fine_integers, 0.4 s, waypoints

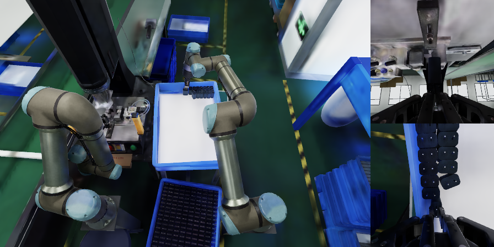R 785 -24 75, -2 13 -99, -100 1 3, 13. L 490 449 132, 94 -5 -34, 6 100 0, 4. Camera -145 -28 1070, 54 0 -84, 2 -100 1
78469,-2375,7534,-21526,21763,1706,1337,48970,44904,13203,554,19164,-340,354

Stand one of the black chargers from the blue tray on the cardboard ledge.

78394,-2363,6992,-21548,21792,1772,12,44208,46817,11643,3514,19593,-2109,7
